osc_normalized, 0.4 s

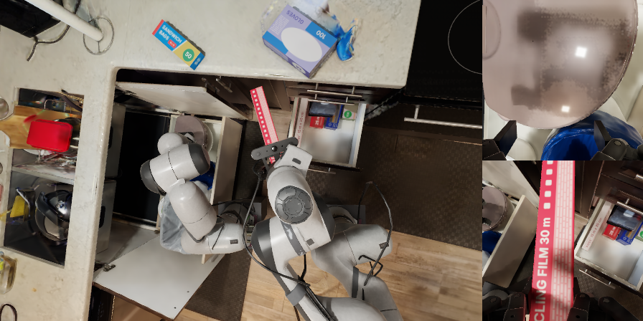R 285 -15 976, 21 16 -96, 29 -95 -10, 44. L 335 556 431, -10 22 -97, 5 -97 -22, 88. Camera 302 -92 1775, -1 24 -97, -2 -97 -24

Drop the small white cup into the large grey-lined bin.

[0.184, 0.110, 0.206, 0.001, -0.083, 0.105, 0.90, -0.118, 0.109, -0.024, -0.050, 0.043, 0.074, -1.00]
